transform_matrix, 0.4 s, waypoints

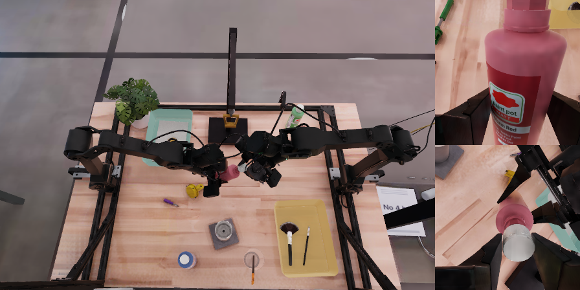R 7 -61 213, 1 57 -82, 60 65 47, 26. L 7 0 131, 2 -64 -77, -100 -1 -2, 47. Camera -296 12 1025, 43 2 -90, 1 -100 -1
right matrix: -0.803 0.597 0.010 0.007 0.493 0.654 0.573 -0.061 0.335 0.465 -0.819 0.213; gripper: 0.026
left matrix: -0.007 -1.000 0.023 0.007 -0.768 -0.009 -0.640 0.000 0.640 -0.023 -0.768 0.131; gripper: 0.047

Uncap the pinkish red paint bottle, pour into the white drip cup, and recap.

right matrix: -0.798 0.602 0.006 0.008 0.497 0.652 0.573 -0.056 0.341 0.460 -0.820 0.207; gripper: 0.013
left matrix: -0.008 -1.000 0.023 0.007 -0.768 -0.009 -0.640 0.000 0.640 -0.023 -0.768 0.131; gripper: 0.035
